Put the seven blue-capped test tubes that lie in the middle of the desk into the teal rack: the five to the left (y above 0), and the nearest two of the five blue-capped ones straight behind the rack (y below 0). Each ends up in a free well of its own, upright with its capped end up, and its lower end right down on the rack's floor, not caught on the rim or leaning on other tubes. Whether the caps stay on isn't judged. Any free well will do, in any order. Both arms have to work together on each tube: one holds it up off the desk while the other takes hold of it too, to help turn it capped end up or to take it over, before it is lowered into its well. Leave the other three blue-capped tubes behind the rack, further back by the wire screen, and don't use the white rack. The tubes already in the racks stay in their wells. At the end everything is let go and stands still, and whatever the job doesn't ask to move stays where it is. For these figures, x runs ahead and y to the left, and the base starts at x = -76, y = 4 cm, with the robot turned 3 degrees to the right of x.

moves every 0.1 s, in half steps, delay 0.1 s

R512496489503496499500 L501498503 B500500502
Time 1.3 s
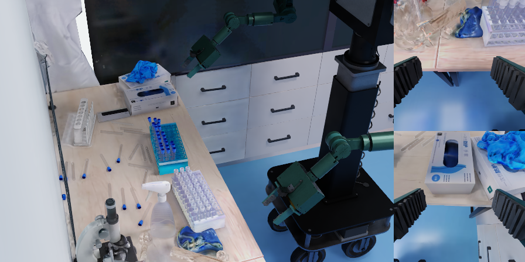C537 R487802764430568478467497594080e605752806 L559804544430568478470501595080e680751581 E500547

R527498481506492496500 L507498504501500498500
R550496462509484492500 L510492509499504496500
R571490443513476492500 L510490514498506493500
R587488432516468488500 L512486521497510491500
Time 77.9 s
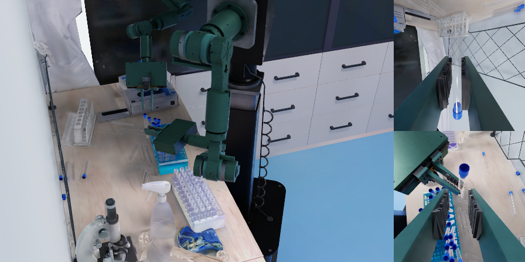C537 R454771643502577436400500496023e487721752 L454787635415515551449502414011e506745534 E512565

L500496504
L500498500500500500504
hold
L500500500500500500490
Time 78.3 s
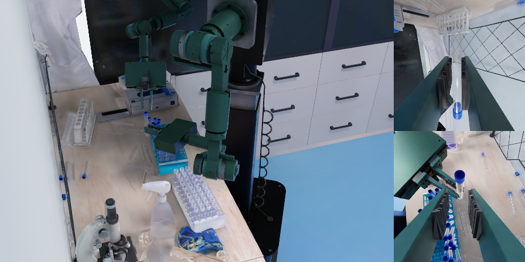C537 R454771643502577436400500496023e487720751 L453787636415513551449500414011e506746537 E512565

hold
R500504494498502500500 L500498500500500500504
R500510488
R502522478498500498500 L500500500500500500490
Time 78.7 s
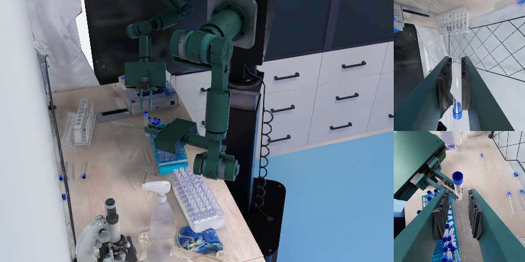C537 R453771642502577436400500497023e487720750 L453787636415513551449500414011e506746537 E512565

R503532470
R504526476 L500500500500500500504
R504516482
R502508490 L500500500500500500490
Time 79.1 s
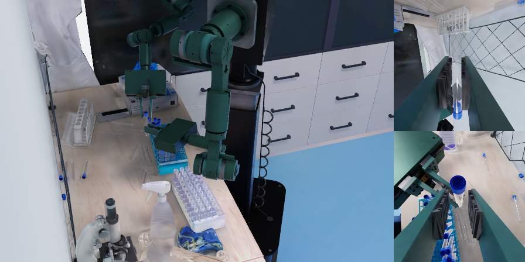C537 R454777637502576435400500497023e489720746 L453787636415513551449500414011e506746537 E512565

hold
L500500500500500500504
hold
R498500500500500498484 L500500500500500500490
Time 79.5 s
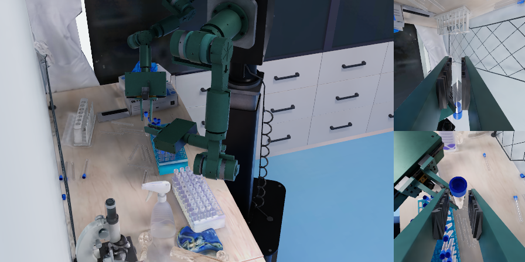C537 R454778636502576435400500497023e490720744 L453787636415513551449500414011e506746537 E512565

R500500500500500498484
R500498500500500500493 L500500500500500500504
R500500500500502500495
R500500500500502500495 L500498500500500500490
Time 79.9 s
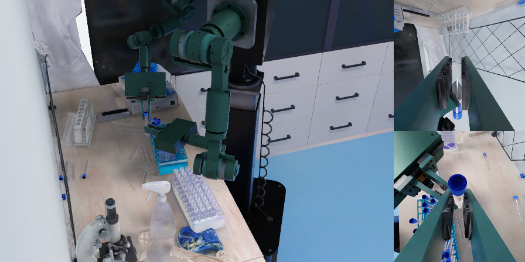C537 R454778636502576435400500496012e490720744 L453787636415513551449500414011e506746537 E512565

hold
L500500500500500500504
hold
L500500500500500500490
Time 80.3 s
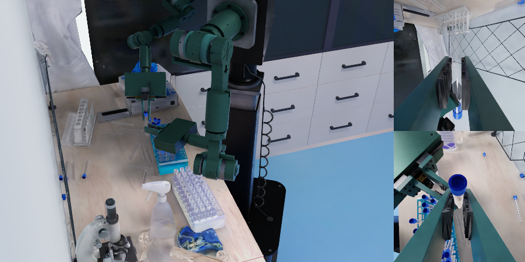C537 R454778636502576435400500497012e490720744 L453787636415513551449500414011e506746537 E512565

hold
L504498498500500500538
L508498496500500500538
L533498473510500486530
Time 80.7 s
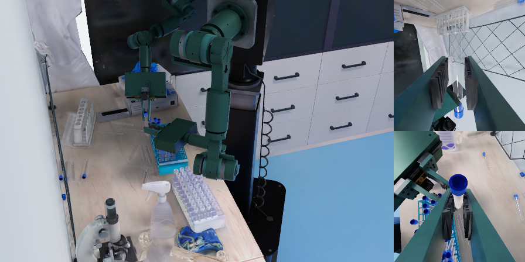C537 R454778636502576435400501498011e490720744 L454786636415512551449499414024e506745535 E512565

L557496451517498474518
R502500504 L524510429525492453507
R502500506 L482524418535488437500
R508500518500498500490e492502524 L460528425535484435500
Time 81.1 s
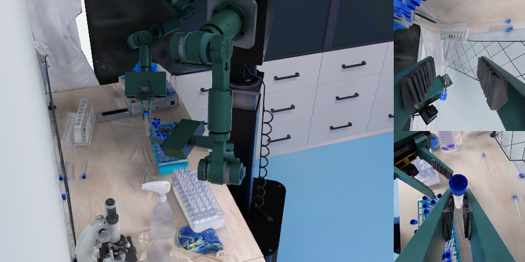C537 R454778636502576435400500498011e490720746 L460787625419527551455527415048e508740524 E512565

R513500528500496500490e491506536 L455526437533480437500
R517502544500494500490 L453526443531476437500
R523502554500494500490 L453526447529472437500
R529504563502494500490 L455524447527468437500e477464458
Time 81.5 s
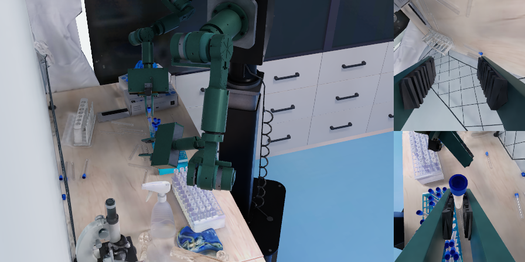C537 R457777643504576435400500494011e489723754 L450793611430552548491561421048e500731509 E512565

R533504569502492500490 L457522447525464437500
R533504573502490502490 L459522449521458440500
R531504573502490502490 L459522451519456440500
R531504573502490500490 L457522451517454442500
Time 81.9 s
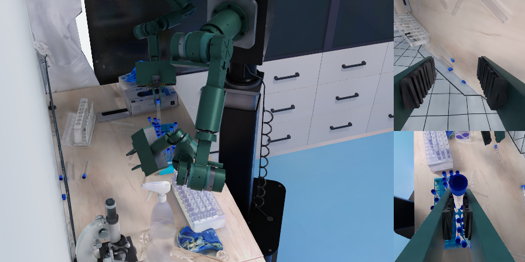C537 R464778658508576436401500487011e490727768 L441799599447574541543565437048e493724502 E512565

R531502571502490500490 L453524449513450444500
R527526559502492500490 L453526449509448446500
R521550548502492500490e529522533 L453526449505446448500
R513562526502492500490e530524507 L453534449501442450500
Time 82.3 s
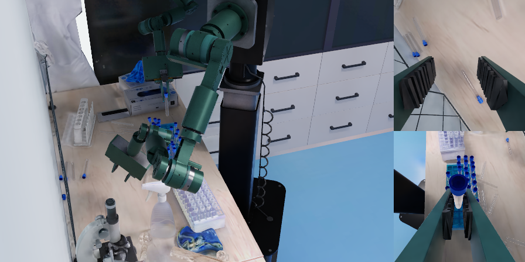C537 R471781671513577438402500480011e493729780 L432805588469590532585541467048e479719501 E512565

R504568506 L451542449497442452500
R502554500 L459552457495446456500
R502540500 L465562467493448462500
R502528500 L480552484496466476500
